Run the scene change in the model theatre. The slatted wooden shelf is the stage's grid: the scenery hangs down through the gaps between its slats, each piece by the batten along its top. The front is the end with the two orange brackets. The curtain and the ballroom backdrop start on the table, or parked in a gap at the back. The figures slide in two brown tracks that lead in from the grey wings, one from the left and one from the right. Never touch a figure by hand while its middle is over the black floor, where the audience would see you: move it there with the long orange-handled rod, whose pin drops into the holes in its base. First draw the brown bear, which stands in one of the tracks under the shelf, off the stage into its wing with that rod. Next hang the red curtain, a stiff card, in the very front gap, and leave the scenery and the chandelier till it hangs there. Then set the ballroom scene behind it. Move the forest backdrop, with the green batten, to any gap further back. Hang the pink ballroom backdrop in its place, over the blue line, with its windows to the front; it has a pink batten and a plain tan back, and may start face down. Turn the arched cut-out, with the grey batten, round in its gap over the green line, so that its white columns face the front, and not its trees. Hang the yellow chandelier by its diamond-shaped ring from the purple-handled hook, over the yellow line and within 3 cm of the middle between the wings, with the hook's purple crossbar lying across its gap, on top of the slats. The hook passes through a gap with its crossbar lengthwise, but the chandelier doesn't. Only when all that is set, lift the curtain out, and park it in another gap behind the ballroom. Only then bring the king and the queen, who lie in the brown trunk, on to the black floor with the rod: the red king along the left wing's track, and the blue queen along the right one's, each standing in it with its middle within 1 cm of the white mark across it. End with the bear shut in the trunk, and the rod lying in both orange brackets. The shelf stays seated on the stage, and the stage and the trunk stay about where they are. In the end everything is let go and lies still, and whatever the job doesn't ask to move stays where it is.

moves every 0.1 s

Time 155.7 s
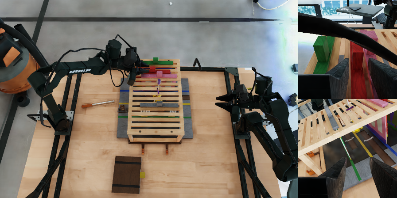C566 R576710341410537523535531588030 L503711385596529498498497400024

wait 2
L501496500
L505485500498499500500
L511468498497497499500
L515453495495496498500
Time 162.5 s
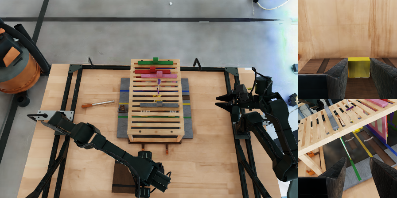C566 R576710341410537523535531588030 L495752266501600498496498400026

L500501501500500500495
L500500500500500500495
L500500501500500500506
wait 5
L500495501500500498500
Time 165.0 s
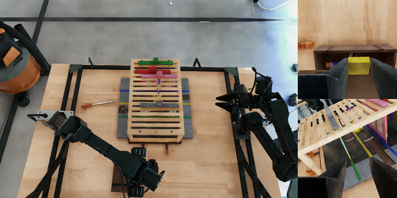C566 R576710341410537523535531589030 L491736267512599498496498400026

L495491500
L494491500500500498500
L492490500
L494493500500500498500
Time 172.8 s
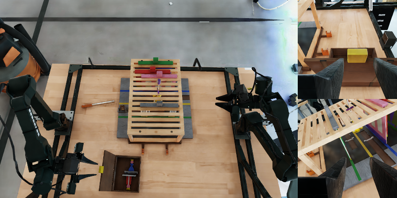C566 R576710341410537523535531588030 L449717270591541494495498400036

L496498500
L498499500
hold
hold
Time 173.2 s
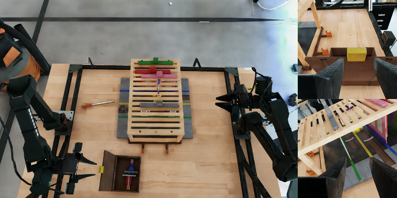C566 R576710341410537523535531588030 L448717270591541494495498400036

hold
L507485501491497502500
L517457504474493506500
L518447507469492507500
L509469506482496504500
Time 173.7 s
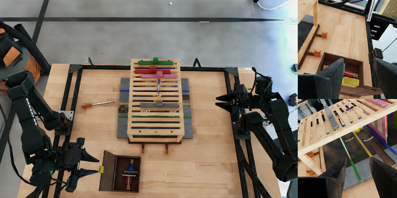C566 R576710341410537523535531589030 L454703271589545490505469405036

L502493502495499501500
hold
hold
hold
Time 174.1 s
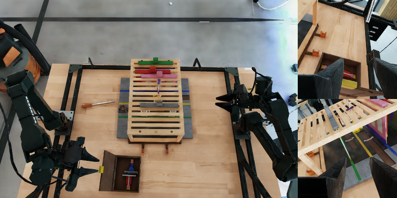C566 R576710341410537523535531589030 L454702271589545489505467406036

L503502499499499502500
L515506498496495507500
L530512497491489514500
L543520499486483521500
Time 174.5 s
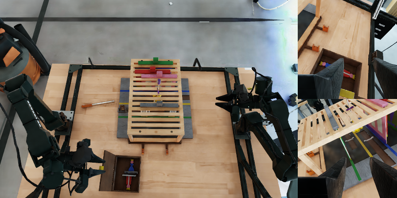C566 R576710341410537523535531589030 L462705271583556494520462410036

L552527504482478525500
L556531511480474526500
L555534517479472525500
L549532521479473523500
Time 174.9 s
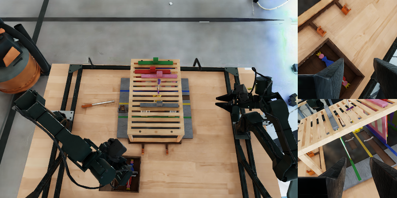C566 R576710341410537523535531589030 L483719276559581503564456438036

L539527521483477518500
L523517514489486511500
L509507506496494504500
L502501501
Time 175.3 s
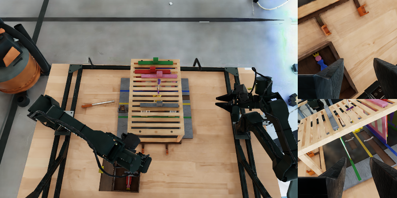C566 R576710341410537523535531589030 L491725281547588502580459456036

hold
hold
hold
L499509498498498505500
L494530494493492517500
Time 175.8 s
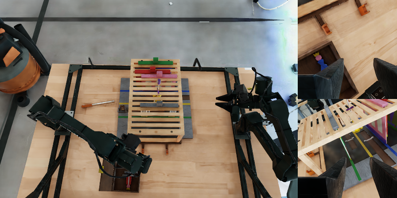C566 R576710341410537523535531589030 L491726281546589502581460457036

L485551490487483532500
L477558488485477540500
L476550490488475538500
L483532493493482526500
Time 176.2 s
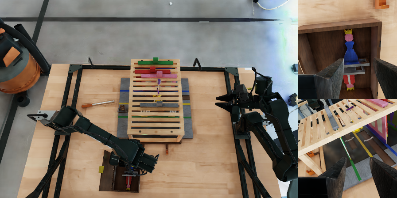C566 R576710341410537523535531589030 L482748277496600492600503491036

L493513497497492511500
L498503499
hold
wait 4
L499505500500500500494
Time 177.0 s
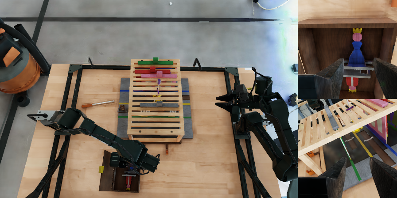C566 R576710341410537523535531589030 L481750277490599490599509495035

L499512500500501501494
L500514501500501500495
L499511500
L499510500
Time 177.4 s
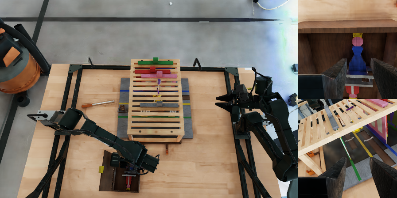C566 R576710341410537523535531589030 L481754277491599490599509494030

L500510500
L500513499
L501512499
L500508499500501500494
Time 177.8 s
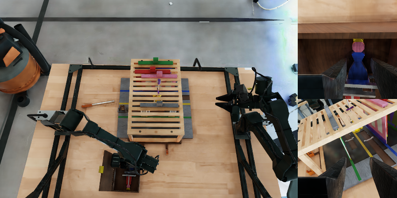C566 R576710341410537523535531589030 L480759277490599490599509494028

L500503500500501500494
L500500500500500500489
L500500500500500500489
L500500500500500500489
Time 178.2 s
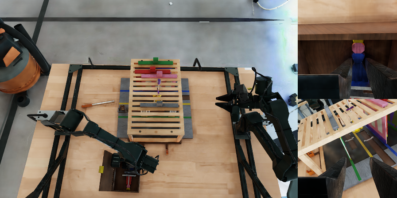C566 R576710341410537523535531589030 L480759277490599490599509493015

L500501500500500500491
L500500500500500500492
L500500500500500500495
L500501500500500500495
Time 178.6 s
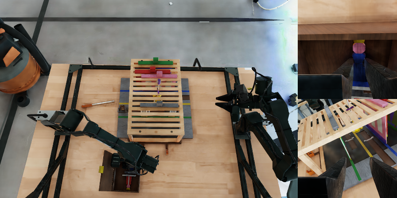C566 R576710341410537523535531589030 L480759277490599490599509493014

L500494500500500500504
L500488500
L501484500
L501486500
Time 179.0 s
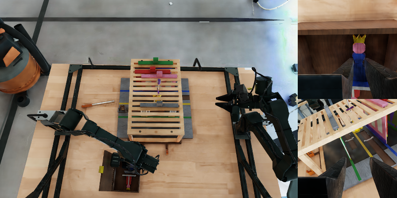C566 R576710341410537523535531589030 L481755277490599490599509493014

L500487500
L499485500
L500484500
L500486500
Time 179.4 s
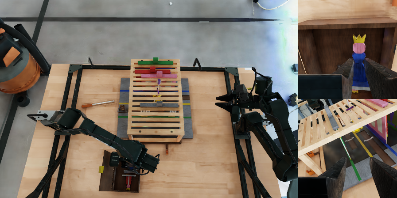C566 R576710341410537523535531589030 L480749277490599490599509493014

L501492500
L500498500
hold
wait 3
L505499499500502498500
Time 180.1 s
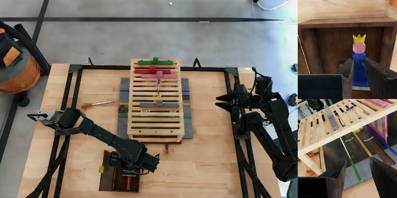C566 R576710341410537523535531589030 L480748277490599491599509493014

L516496498499507491500
L531491495498513483500
L542485493499519476500
L548480493500521473500
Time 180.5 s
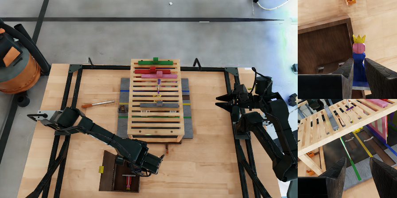C566 R576710341410537523535531589030 L493745274512599488595485473014

L548475493502521471500
L544473495504518473500
L535475496504514478500
L521483497503509486500
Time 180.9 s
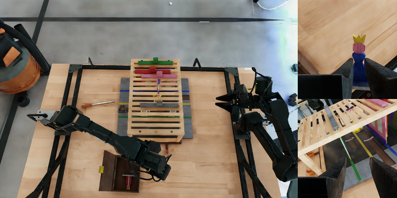C566 R576710341410537523535531589030 L508736272538591484578459453014

L509493499501504494500
L502499500
hold
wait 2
L502500500
